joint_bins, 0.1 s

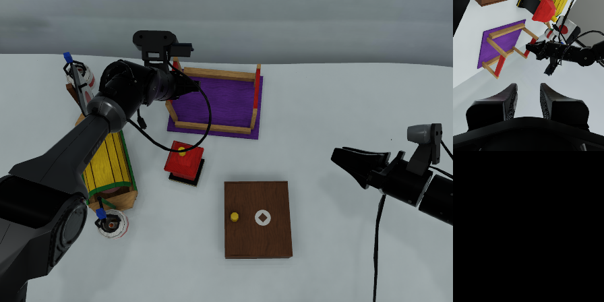R joints -10 105 -47 -80 -58 89, 392 -159 203, 50 80 -35, -38 56 74, 28. L joints -15 146 -115 3 34 -15, 580 153 72, 49 -11 -86, 5 99 -10, 8. Camera 163 18 791, 36 2 -93, 6 -100 0

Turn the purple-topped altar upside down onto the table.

129 129 126 128 130 127 73 128 128 127 128 129 128 0
